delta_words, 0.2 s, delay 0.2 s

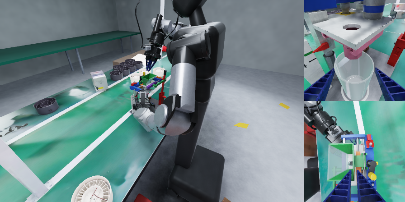R -25 331 858, -32 85 -42, -79 1 61, 13. L -56 552 793, -7 25 97, 100 0 7, 83. Camera 644, 0 56 83, 100 0 0

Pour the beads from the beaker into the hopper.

R right 1 down 5 away 29 tipnear 2 cw 2 tipleft 4 close 1 L up 2 near 13 tipaway 0 open 1
